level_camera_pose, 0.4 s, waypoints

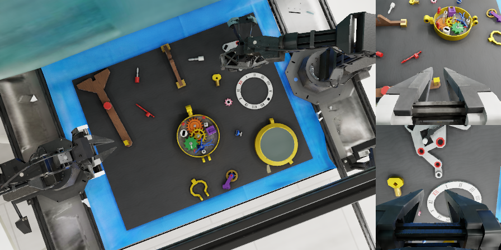R 174 1281 300, 0 100 -1, 99 0 14, 28. L -231 1158 30, 76 58 29, 36 -1 -93, 15. Camera 1361, 0 100 8, 100 0 0
R543820325500600499599500514028 L442790258576558529536499407015

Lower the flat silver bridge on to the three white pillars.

R545822327499600500599501511029 L442790258576558529536499407016
